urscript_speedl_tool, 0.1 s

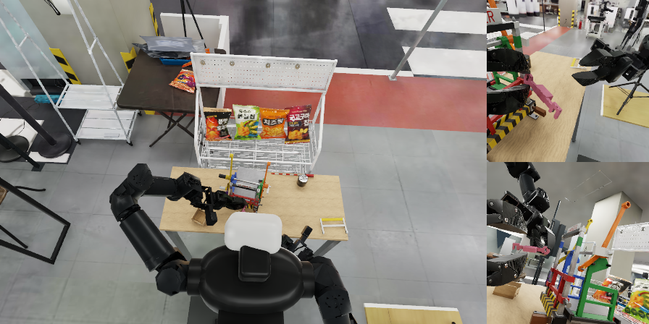R 116 1228 419, -77 -20 61, 2 94 33, 32. L 34 1217 497, 84 54 6, -52 83 -19, 19. Camera 1408, 2 85 52, 100 -3 0

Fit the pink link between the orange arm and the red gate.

speedl(in_tool([-0.010, 0.005, 0.036, 0.26, 0.19, 0.39]), a=5) # right
rq_move(166) # right
speedl(in_tool([0.017, -0.091, 0.044, 0.25, 0.01, -0.38]), a=5) # left
rq_move(255) # left
